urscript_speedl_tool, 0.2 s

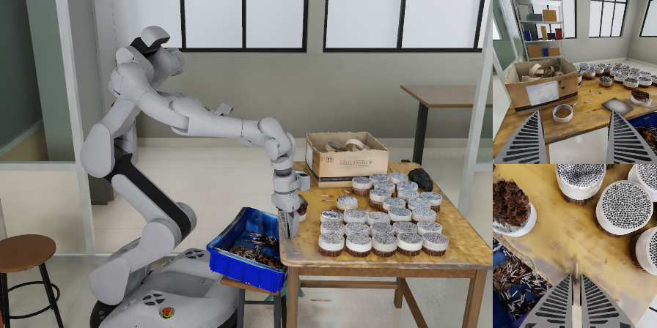R 154 823 1549, 14 99 9, 58 0 -81, 13. L 40 660 2115, 88 38 -30, -33 1 -95, 119. Camera 843, 0 34 94, 100 0 0

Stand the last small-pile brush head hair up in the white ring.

speedl(in_tool([0.001, -0.001, 0.007, 0.00, 0.00, 0.00]), a=5) # right
rq_move(223) # right
speedl(in_tool([0.000, 0.000, 0.000, 0.00, 0.00, 0.00]), a=5) # left
rq_move(2) # left
